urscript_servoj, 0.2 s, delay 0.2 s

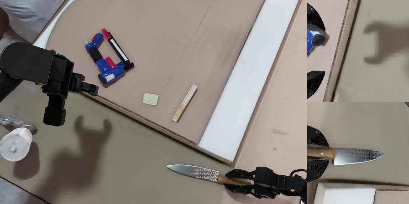R joints -29 -85 70 -111 -32 -5 35, 289 -239 24, 9 69 -72, 99 -14 0, 24. L joints -97 53 -96 -82 -39 -61 -53, 524 289 182, 27 0 -96, 9 100 3, 77. Camera 155 15 1042, 37 3 -93, 9 -100 0
servoj([-0.5029, -1.4807, 1.2262, -1.9287, -0.5652, -0.0885, 0.6067]) # right
rq_move(197) # right
servoj([-1.7007, 0.9311, -1.6741, -1.4293, -0.6788, -1.0574, -0.9328]) # left
rq_move(69) # left

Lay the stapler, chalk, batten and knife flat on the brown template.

servoj([-0.5092, -1.5014, 1.2206, -1.9585, -0.5767, -0.0747, 0.6075]) # right
rq_move(233) # right
